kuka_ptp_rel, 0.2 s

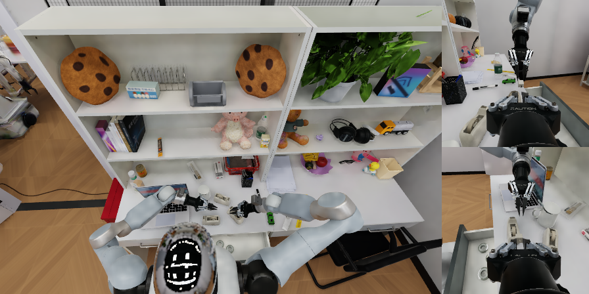R joints -115 -35 36 112 65 17 -23, 377 -163 150, 16 70 -69, 98 -18 4, 16. L joints 23 -51 35 -84 -41 -2 59, 401 -74 154, -18 -94 -30, -98 19 1, 11. Camera -108 -64 1288, 65 -4 -75, -4 -100 2

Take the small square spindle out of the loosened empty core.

R: PTP_REL {A1 -4.29, A2 4.50, A3 1.82, A4 -2.27, A5 -0.52, A6 6.71, A7 -1.35}
R: GRIP(0.0)
L: PTP_REL {A1 -0.71, A2 -1.94, A3 0.17, A4 3.62, A5 -0.83, A6 -3.41, A7 4.94}
L: GRIP(11.0)
